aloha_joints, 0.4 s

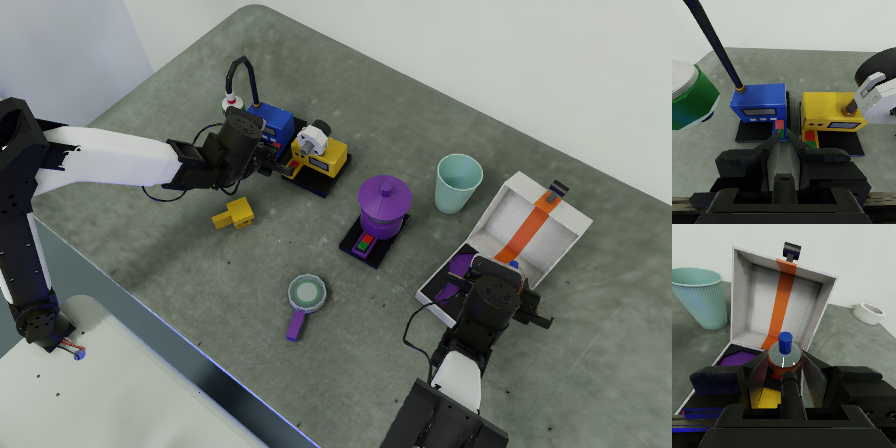R joints 5 110 54 31 6 -8, 518 -284 76, 90 -4 -44, 4 -98 17, 42. L joints -18 108 62 6 -25 -16, 489 221 71, 77 19 -61, 20 -98 -5, 9. Camera 80 -241 821, 40 29 -87, 59 -81 0
[-0.314, 1.877, 1.087, 0.106, -0.434, -0.274, 0.10, 0.086, 1.912, 0.942, 0.550, 0.102, -0.134, 0.47]

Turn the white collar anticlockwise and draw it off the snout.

[-0.523, 1.872, 0.865, 0.665, -0.723, 0.232, 0.49, 0.086, 1.912, 0.941, 0.550, 0.102, -0.134, 0.35]
